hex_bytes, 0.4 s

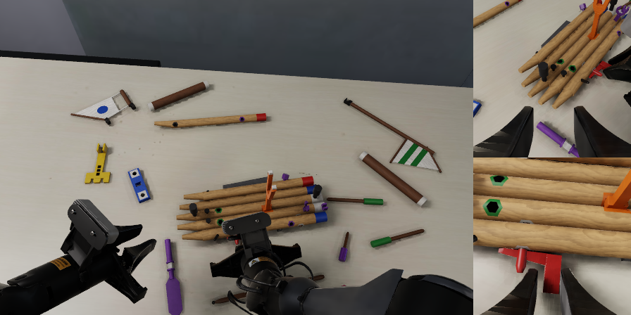R 26 705 257, -12 75 65, 98 -2 20, 17. L -157 581 223, 57 56 60, 73 0 -68, 30. Camera 734, 0 83 55, 100 0 0

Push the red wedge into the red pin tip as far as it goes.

81580371F7FE800808CCD800800800800800800B0E
